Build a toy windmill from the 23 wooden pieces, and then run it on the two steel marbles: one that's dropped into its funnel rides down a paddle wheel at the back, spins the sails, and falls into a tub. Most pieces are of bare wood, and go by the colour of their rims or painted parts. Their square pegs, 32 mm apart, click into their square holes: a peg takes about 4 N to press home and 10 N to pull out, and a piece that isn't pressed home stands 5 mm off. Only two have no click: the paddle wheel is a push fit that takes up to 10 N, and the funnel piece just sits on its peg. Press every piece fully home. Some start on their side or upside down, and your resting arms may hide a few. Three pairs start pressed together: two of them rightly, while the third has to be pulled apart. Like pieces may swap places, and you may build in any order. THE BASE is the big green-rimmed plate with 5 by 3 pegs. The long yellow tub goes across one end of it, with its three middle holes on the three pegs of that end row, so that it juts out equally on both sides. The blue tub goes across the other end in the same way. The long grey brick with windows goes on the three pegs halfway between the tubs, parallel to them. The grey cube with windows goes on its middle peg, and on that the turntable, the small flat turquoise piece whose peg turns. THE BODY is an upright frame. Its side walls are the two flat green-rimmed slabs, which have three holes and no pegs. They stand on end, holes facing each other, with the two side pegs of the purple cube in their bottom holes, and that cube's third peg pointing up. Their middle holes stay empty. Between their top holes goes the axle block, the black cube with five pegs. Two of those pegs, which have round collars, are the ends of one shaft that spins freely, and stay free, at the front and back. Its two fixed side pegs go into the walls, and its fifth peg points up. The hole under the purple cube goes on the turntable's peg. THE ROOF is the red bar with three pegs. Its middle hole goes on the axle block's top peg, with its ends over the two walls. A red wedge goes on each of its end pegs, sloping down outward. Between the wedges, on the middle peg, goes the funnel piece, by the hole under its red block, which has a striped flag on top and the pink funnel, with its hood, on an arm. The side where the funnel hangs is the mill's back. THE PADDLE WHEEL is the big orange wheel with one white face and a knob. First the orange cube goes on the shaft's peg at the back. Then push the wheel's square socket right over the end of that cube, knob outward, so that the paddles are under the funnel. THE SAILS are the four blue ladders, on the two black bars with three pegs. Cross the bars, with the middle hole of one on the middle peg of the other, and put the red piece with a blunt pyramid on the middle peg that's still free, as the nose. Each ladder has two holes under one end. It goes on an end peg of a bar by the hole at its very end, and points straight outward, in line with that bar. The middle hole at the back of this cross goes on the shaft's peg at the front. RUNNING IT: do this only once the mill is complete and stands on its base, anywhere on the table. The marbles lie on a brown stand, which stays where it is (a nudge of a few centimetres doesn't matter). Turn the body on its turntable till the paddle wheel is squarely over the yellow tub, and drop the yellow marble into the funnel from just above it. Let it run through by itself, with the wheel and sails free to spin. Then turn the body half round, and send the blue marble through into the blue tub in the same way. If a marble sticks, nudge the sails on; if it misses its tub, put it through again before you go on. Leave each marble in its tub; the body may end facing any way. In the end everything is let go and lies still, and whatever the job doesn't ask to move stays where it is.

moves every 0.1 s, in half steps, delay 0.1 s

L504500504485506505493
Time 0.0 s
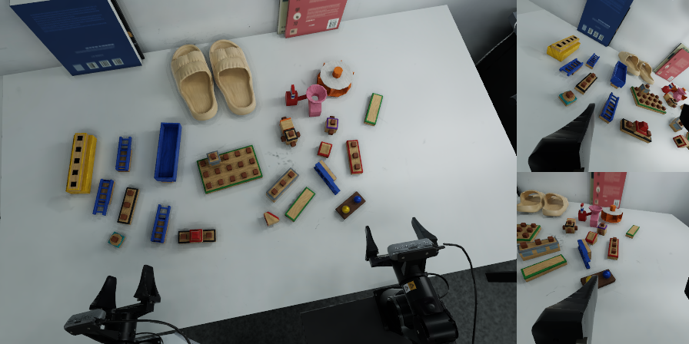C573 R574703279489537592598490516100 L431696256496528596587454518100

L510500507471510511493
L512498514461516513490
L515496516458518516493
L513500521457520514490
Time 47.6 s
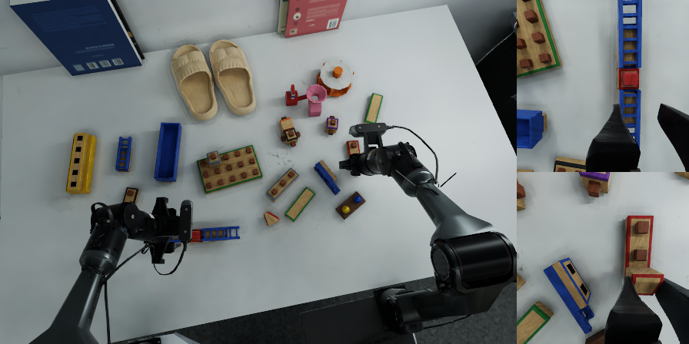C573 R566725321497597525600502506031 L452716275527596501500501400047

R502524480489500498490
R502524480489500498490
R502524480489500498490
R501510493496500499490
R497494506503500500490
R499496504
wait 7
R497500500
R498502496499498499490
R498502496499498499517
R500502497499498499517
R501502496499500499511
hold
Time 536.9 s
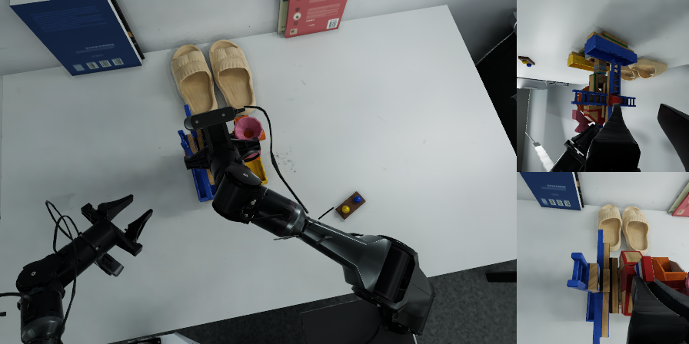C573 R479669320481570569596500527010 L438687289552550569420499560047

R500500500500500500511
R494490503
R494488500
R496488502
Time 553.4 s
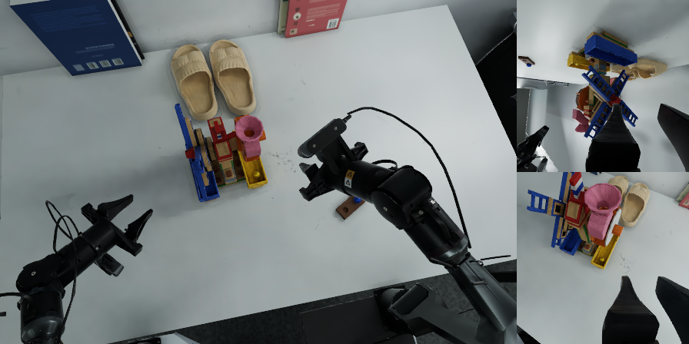C573 R524664304459577549578501563033 L438687289552550569420499560047

R517506494
R517506494
R517506494
R517506494
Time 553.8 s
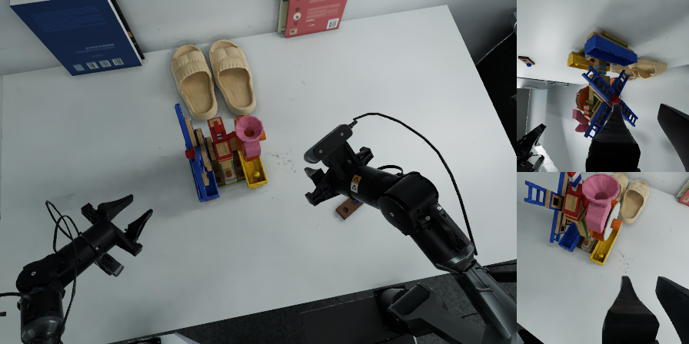C573 R527665302459577549578501563033 L438687289552550569420499560047

R511502497
R507500501
R506498503
R506498503
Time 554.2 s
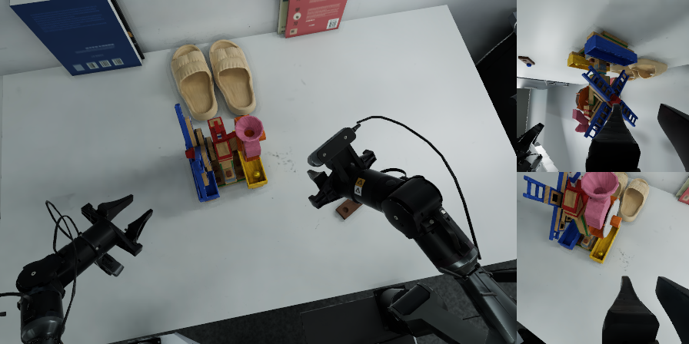C573 R528666301459577549578501563033 L438687289552550569420499560047

R504498501
R504500501
hold
hold
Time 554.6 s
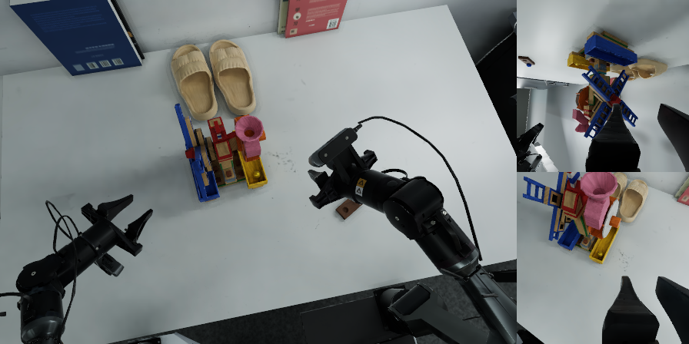C573 R528666301459577549578501563033 L438687289552550569420499560047

hold
hold
hold
R480480528507506504492
R461460554517510508492
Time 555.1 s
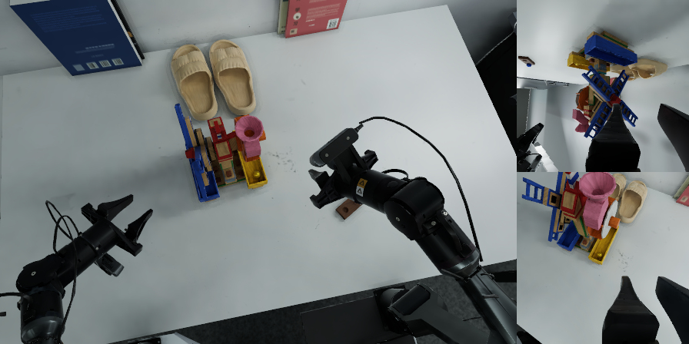C573 R528666301459576550578501562032 L438687289552550569420499560047

R446450570522512512487
R440454570523512511491
R450464557517508508500
R444470551517506508491
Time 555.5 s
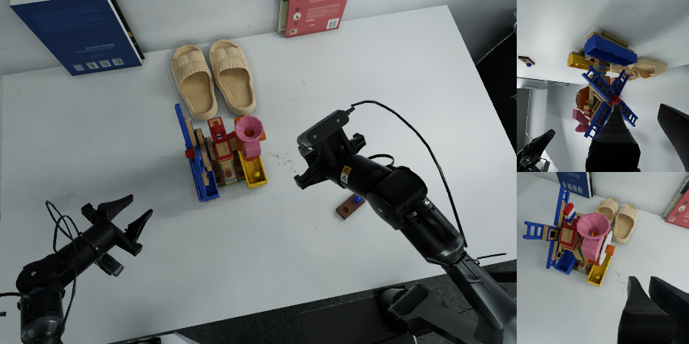C573 R521659311458568560582500557018 L438687289552550569420499560047

R434472550519506509491
R438476543516504509500
R433480539515502511492
R430484534515500511492
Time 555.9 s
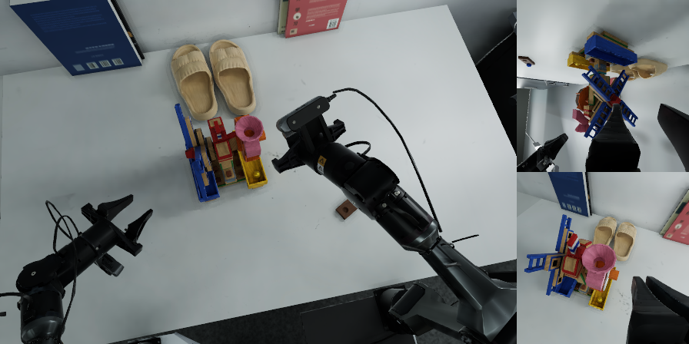C573 R512656318457560567584500554004 L438687289552550569420499560047

R430486531515500511500
R451490520510500507500
R458496513507498504500
R459500508507496504500
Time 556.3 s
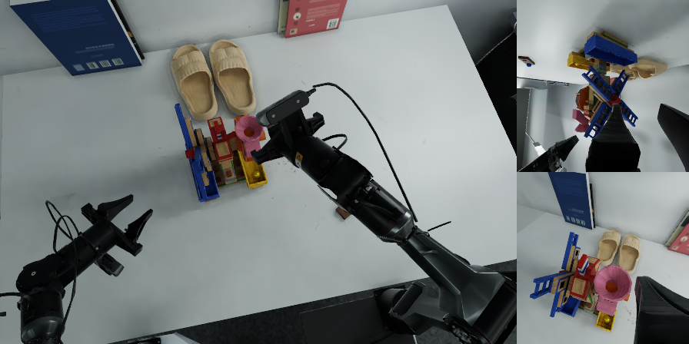C573 R503655323454554570584501554000 L438687289552550569420499560047

R459502508506496503500
R461502507506496503500
R468502505
R470500505
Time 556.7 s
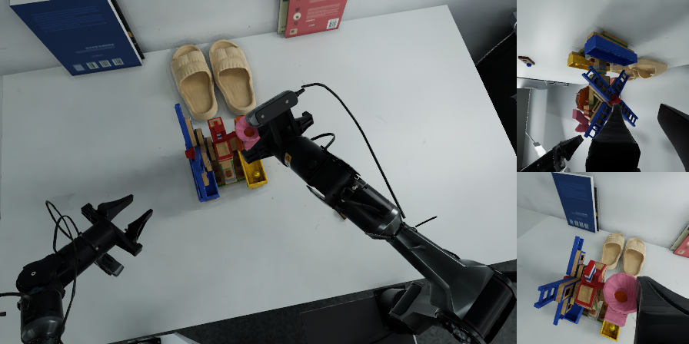C573 R498656324452552571583502555000 L438687289552550569420499560047

R473500505504498501500
R473500505506498503500
R475500504506498503500
R479500502
